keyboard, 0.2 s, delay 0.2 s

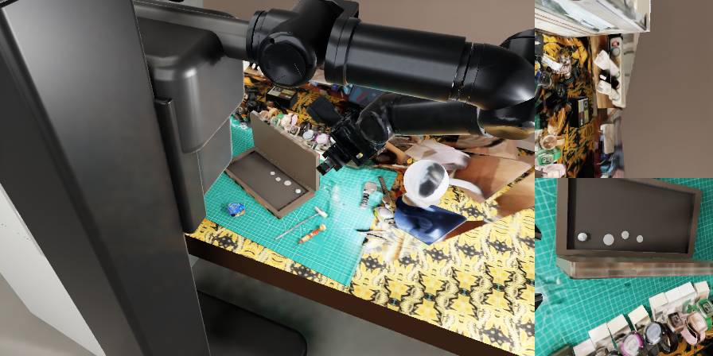R 154 715 799, -20 85 48, 74 -19 65, 44. L -263 596 991, 53 29 80, 84 -1 -55, 107. Camera 869, 0 69 72, 100 0 0

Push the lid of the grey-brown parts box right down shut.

R> a5 f1 w5 x1
